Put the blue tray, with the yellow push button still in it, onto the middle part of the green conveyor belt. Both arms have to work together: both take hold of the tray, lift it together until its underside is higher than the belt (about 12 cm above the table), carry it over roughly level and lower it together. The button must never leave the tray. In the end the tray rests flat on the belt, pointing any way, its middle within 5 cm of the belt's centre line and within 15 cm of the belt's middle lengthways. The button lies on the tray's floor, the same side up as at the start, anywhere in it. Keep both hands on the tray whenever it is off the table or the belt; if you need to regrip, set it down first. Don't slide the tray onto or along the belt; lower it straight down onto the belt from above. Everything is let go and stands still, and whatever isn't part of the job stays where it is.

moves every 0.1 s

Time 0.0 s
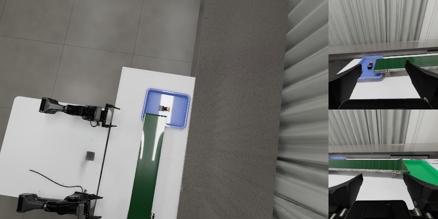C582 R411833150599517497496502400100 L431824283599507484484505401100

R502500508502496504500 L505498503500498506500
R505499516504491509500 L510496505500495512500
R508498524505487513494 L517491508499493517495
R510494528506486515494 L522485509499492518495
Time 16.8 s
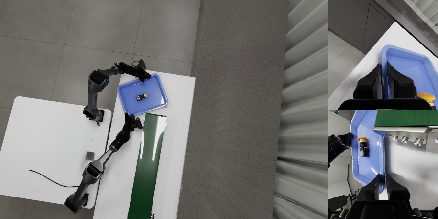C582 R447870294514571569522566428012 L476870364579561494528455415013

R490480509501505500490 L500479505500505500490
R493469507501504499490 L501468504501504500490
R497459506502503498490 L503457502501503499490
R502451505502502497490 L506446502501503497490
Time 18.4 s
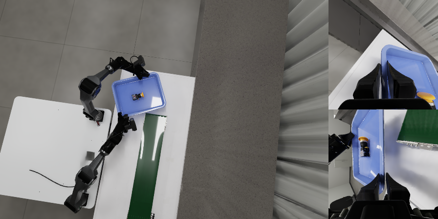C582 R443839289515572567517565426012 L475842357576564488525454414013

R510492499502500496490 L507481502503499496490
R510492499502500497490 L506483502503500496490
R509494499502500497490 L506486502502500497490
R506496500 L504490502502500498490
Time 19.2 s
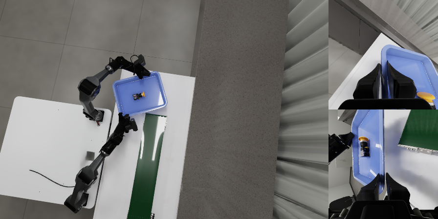C582 R445837289517570569520566428012 L477837357578562489524455414013

hold
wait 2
R500502491500502500490 L502501490500502500490
R499504483499503501490 L504502480500503500490
R498505473499504501490 L506503469500504500490
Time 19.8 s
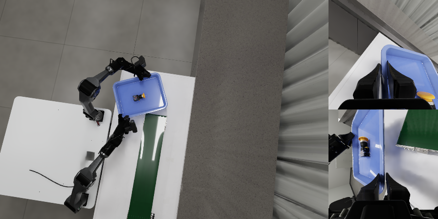C582 R444837286519570569519566428012 L478837353578562487521455413013

R497507467498505501490 L507504463500504501490
R497509464498506502490 L508505459500505501490
R496510464498506502490 L508505459500505501490
R496512465498505502490 L507505459500505501490
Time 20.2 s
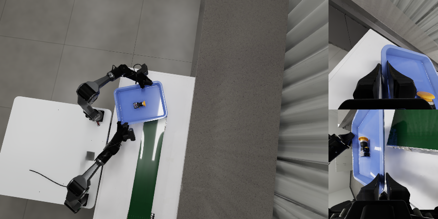C582 R443837274523570567514566426012 L482837339576562482515455412013

R495514465498505502490 L507506459500505501490
R495515465497505502490 L507506458500505501490
R495516465497505503490 L506507458500505502490
R494516465497505503490 L506507459500505502490
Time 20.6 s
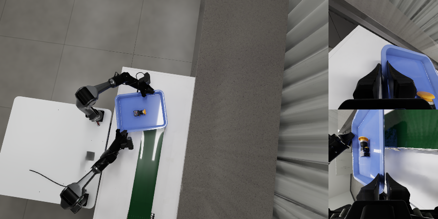C582 R442837262527570566510566426012 L485837325575562477510455411013

R494518465497505503490 L506507460500505502490
R494519465497505504490 L506508459500505502490
R494520465496505504490 L506508459500505502490
R493520466496505505490 L506508460501505502490
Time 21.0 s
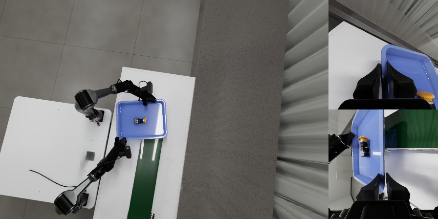C582 R441837250532570564505566425012 L488837310573562472503455411013

R493521466496505505490 L506508460501505502490
R493522466496504505490 L506508461502505502490
R492523466496504505490 L506508461502505502490
R492524467496504506490 L505508462502505502490
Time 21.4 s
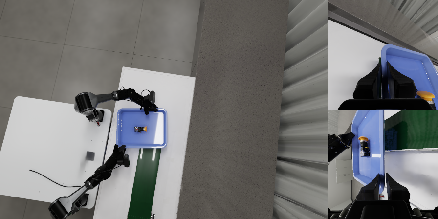C582 R441837239536570562500566425012 L491837295572562467497456410013

R491524467496504506490 L505509462503505502490
R491524467496504507490 L506508462503505502490
R491525468496504507490 L506508463503505502490
R491525468496504507490 L507507464503504501490
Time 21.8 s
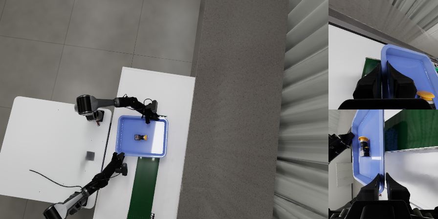C582 R439836227539570560496566425012 L493837281569562463492456411013

R492526469496504507490 L509506463504505501490
R491526469496505508490 L510507463504505500490
R491527469496505509490 L510508464504505501490
R490528470496504510490 L510508465505504500490
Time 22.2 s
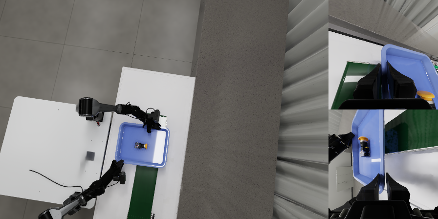C582 R439836217543570557492566426012 L495836268568561459486456411013

R490528470497504510490 L511507465505504500490
R490529471497504511490 L511507466505504500490
R489529472498504512490 L511506466505504500490
R488529473498504512490 L512505467506503499490
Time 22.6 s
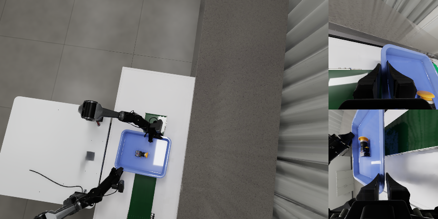C582 R439836206547570554488566426012 L498836253565561455481456412013

R488529473499504512490 L513504467506503498490
R488529474499503513490 L513502468505503497490
R489528475499503513490 L515501469505502496490
R488528477500503513490 L516499469505502496490
